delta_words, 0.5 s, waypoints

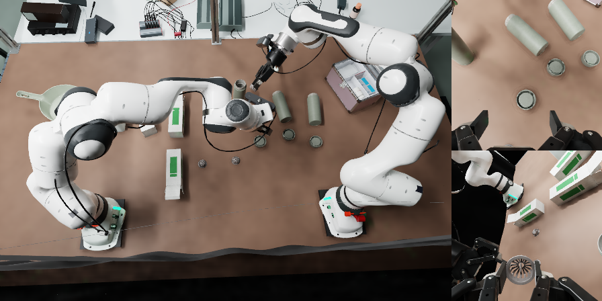R 132 954 690, -58 50 -64, -11 74 67, 42. L 140 1016 526, 29 90 32, 84 -8 -54, 85. Camera 1226, 1 93 38, 100 -1 0

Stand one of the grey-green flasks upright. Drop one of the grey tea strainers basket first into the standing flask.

R left 18 down 30 away 49 tipaway 24 cw 3 tipright 26 close 41 L right 24 down 82 away 13 tipnear 16 ccw 24 tipleft 4 close 1
